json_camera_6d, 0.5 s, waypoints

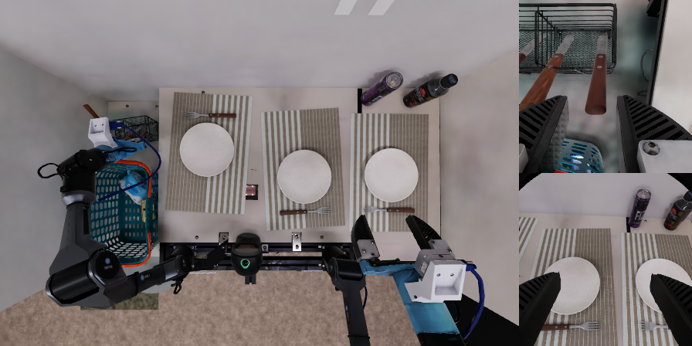R 282 108 436, 0 -76 64, 100 -2 -3, 96. L -449 -107 700, -7 -39 92, 99 -14 1, 37. Camera 761, 1 -2 -100
{"right": {"position": [0.282, 0.108, 0.436], "rotation": [-0.034, -0.644, -0.764, 0.999, -0.019, -0.028], "gripper": 0.096}, "left": {"position": [-0.449, -0.107, 0.700], "rotation": [-0.125, -0.912, -0.391, 0.990, -0.141, 0.013], "gripper": 0.037}}

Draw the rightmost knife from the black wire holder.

{"right": {"position": [0.281, 0.107, 0.435], "rotation": [-0.038, -0.640, -0.767, 0.999, -0.026, -0.028], "gripper": 0.096}, "left": {"position": [-0.448, -0.120, 0.721], "rotation": [-0.116, -0.909, -0.400, 0.991, -0.131, 0.010], "gripper": 0.000}}
